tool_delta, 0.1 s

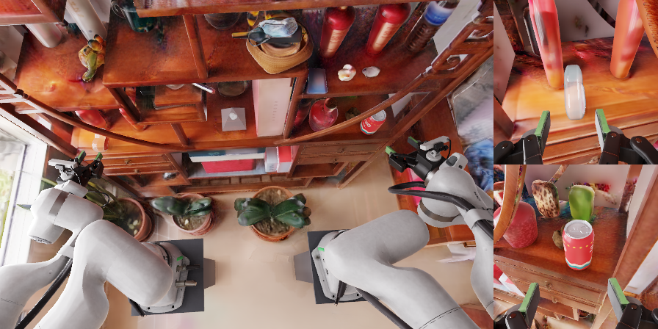R 506 983 408, -35 47 81, 92 0 40, 83. L -583 1047 397, 11 37 92, 99 0 -12, 58. Camera 1122, -1 95 32, 100 1 0

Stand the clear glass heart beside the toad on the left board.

R500500500500500500499 L498503515505500498501
